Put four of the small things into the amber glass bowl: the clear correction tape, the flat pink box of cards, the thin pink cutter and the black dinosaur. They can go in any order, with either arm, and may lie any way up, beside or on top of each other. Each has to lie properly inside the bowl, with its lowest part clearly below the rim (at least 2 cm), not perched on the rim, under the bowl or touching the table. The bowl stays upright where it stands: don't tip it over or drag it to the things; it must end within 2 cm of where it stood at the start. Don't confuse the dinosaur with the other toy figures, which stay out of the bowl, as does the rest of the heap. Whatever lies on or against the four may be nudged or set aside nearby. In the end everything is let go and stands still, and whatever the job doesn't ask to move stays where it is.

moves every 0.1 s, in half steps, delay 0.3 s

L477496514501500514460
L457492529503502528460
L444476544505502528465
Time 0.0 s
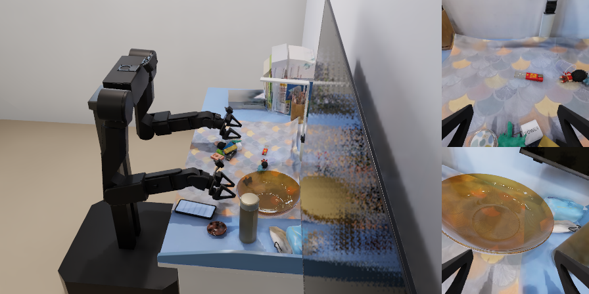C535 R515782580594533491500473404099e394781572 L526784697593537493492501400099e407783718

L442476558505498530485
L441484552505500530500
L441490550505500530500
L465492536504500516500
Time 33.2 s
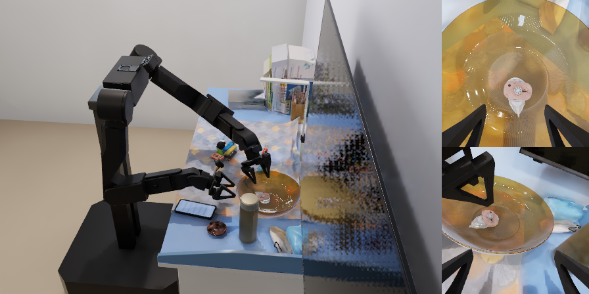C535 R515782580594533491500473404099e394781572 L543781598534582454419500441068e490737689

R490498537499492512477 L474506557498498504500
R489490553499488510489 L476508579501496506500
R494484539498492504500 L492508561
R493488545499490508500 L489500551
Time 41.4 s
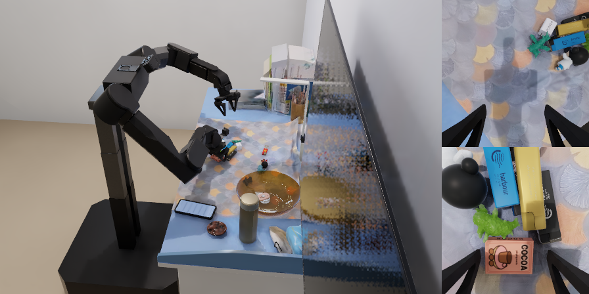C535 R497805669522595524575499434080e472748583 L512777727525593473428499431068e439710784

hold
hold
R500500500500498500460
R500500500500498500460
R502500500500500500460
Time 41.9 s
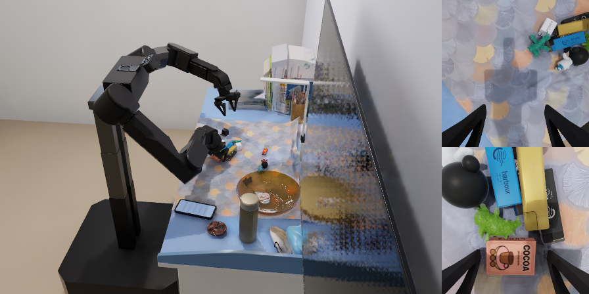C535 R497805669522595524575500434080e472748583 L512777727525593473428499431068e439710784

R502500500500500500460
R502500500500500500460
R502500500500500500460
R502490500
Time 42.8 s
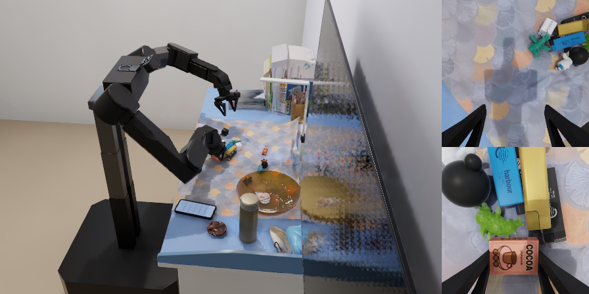C535 R496805669520595523575500434053e473747583 L512777727525593473428499431068e439710784

R508442503504500496490
R507468505506498495490
R502484502e508488495
R502486500e508488495
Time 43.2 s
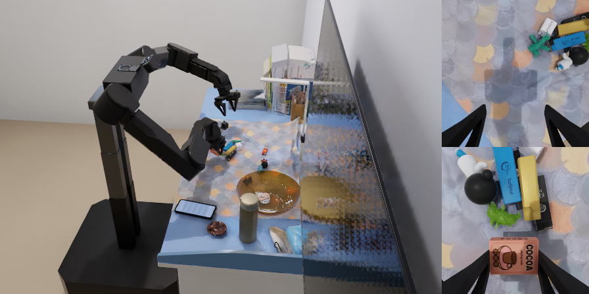C535 R496794669519596522575500434053e475744583 L512777727525593473428499431068e439710784

R506484499
R504488498
R504492496
R504494498
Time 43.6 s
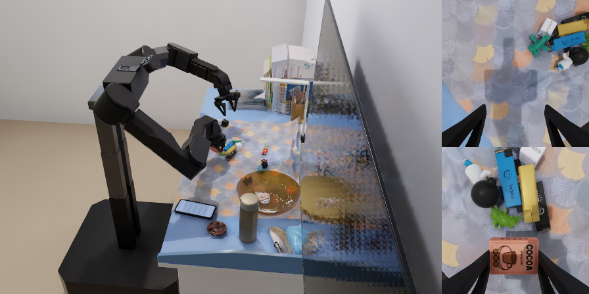C535 R496793669519595523575501433053e476742583 L512777727525593473428499431068e439710784

R504496498
R502500496
hold
hold
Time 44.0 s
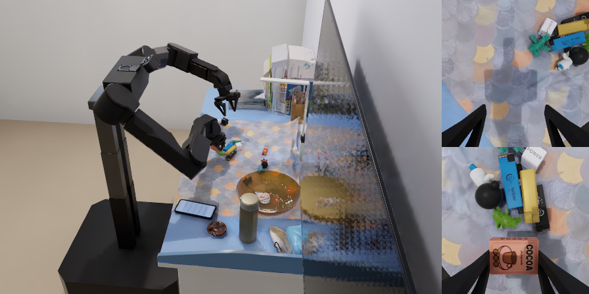C535 R496791670520595524575501434053e477742583 L512777727525593473428499431068e439710784

R502502496
R502502496
R502502498
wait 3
R518492476500508500490
R535484452500516500490
R546476437500522500490
R548470441502524500490
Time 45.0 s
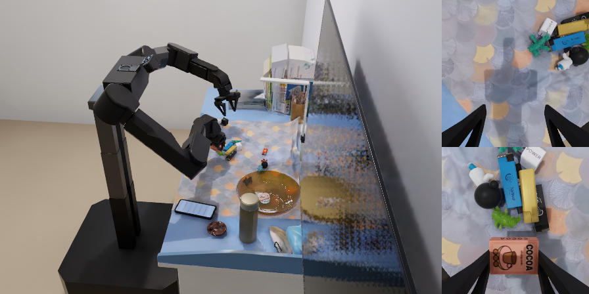C535 R496791669521595524575500434053e477741581 L512777727525593473428499431068e439710784

R541470450504520500490e508466463
R523480471502512500490e512466479
R530480463498512496490
R526486459500514502490
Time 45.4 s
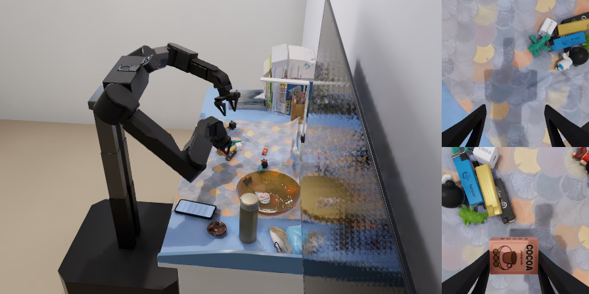C535 R504788657523595520564500423053e476738574 L512777727525593473428499431068e439710784

R536484442502520502490
R534482458502516500490
R532484463502516500490e504474479
R538488458502518502490e504472478
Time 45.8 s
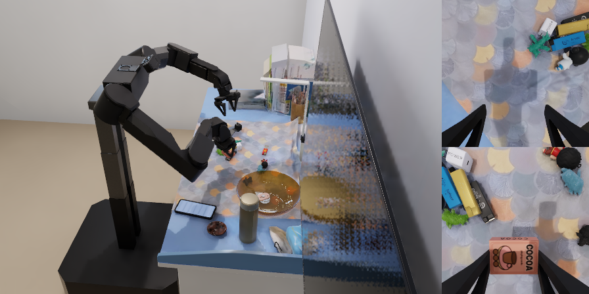C535 R510785649526595517557499418053e477733569 L512777727525593473428499431068e439710784

R552484434498522498490
R533496452498518500490
R534496456500516500490
R539492454502518500490
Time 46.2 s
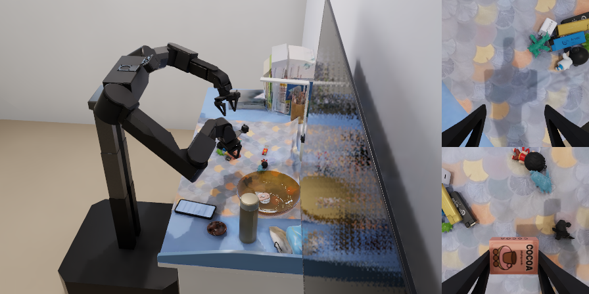C535 R517782641528595515547500412053e477729564 L512777727525593473428499431068e439710784

R553492432502526500490
R539494450500518500490
R538498456500518502490e501482488
R541496454502520502490e501484488
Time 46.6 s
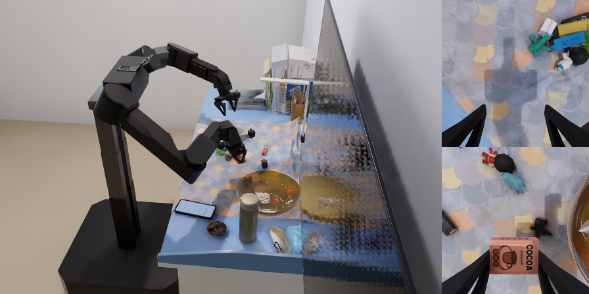C535 R521781633529595512539500408053e476728560 L512777727525593473428499431068e439710784

R555496430498524498490
R535502446500518500490
R533502452500518502490
R539498450502520502490
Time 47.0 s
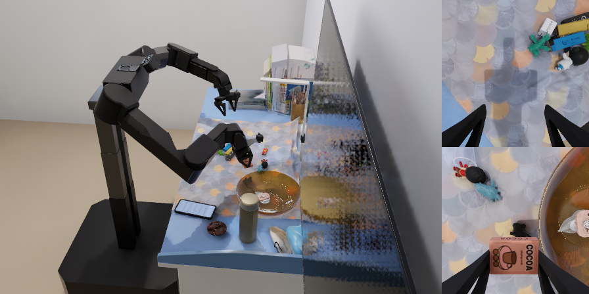C535 R530780623530595508526500404053e475725557 L512777727525593473428499431068e439710784

R552498434502526500490
R537496450500518500490
R535498452500518500490
R541498450502520500490
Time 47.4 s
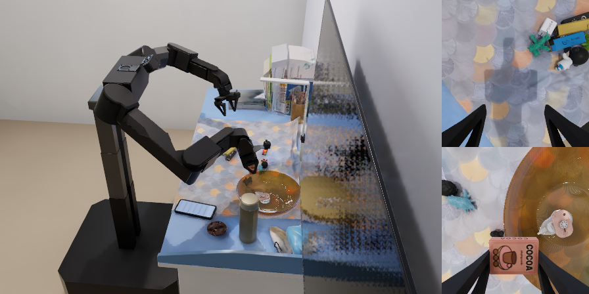C535 R536781613531595504515500401053e474724554 L512777727525593473428499431068e439710784

R550498435502526500490
R535496452502518500490
R532502455502516502490
R539508448502520502490
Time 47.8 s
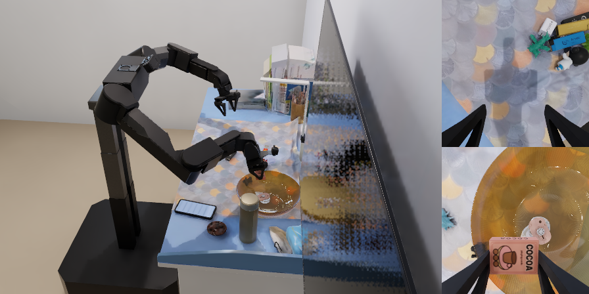C535 R543781603531595500503499400053e474723553 L512777727525593473428499431068e439710784

R549510433502528500490
R532504461502518500490
R526522479502512502490
R530540483504512502490
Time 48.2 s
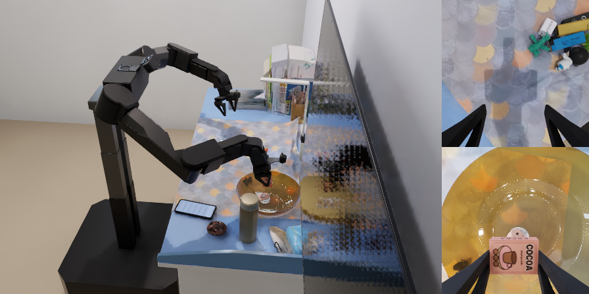C535 R550782592531595496490499400053e474722553 L512777727525593473428499431068e439710784

R528550477504518502490
R514558482502514504490
R502566498505508506490
R497564508505506506490
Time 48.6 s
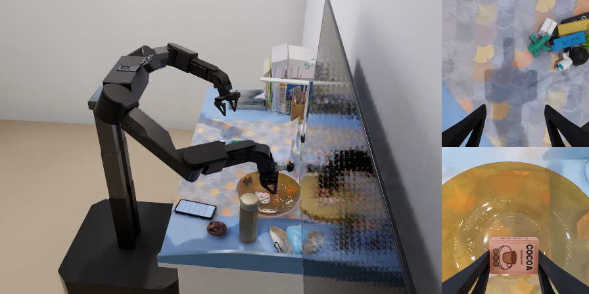C535 R557785584533594492481499402053e475723555 L512777727525593473428499431068e439710784

R497550512504504504490
R499540512504504504490
R497536514504504504490
R496534517504502504490
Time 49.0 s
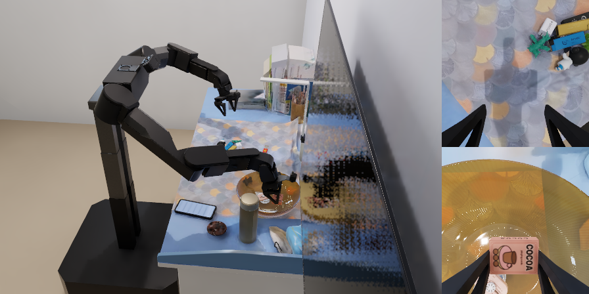C535 R559794580532594490476498403053e476726559 L512777727525593473428499431068e439710784

R494534519504500504490
R494532517504502504490
R494532519504502504490
R494530521506502503490
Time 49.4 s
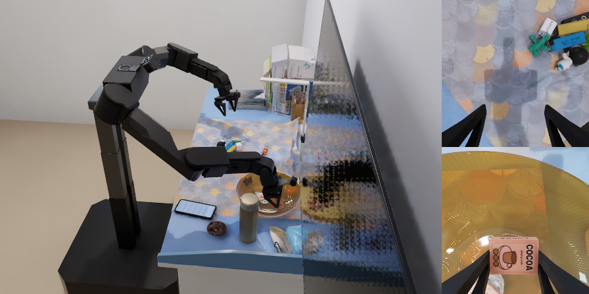C535 R560798579532594490474498403053e476727561 L512777727525593473428499431068e439710784

R494526521506502503490
R494520519504500504516
R494516519504500504516
R494514521504500504514
